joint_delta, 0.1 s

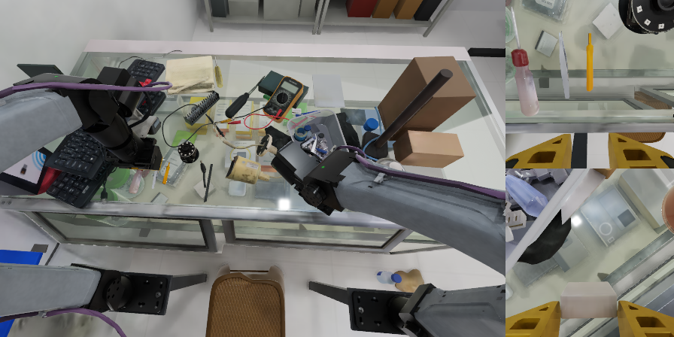R joints 45 101 58 -44 25 81, 263 -144 44, 34 -26 -90, -59 -80 1, 34. L joints -6 92 67 -64 0 -7, 280 282 108, 3 1 -100, 1 -100 -1, 20. Camera 67 4 585, 42 4 -91, 6 -100 -2

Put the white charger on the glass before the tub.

R500520500506499499498 L500500500500500500501
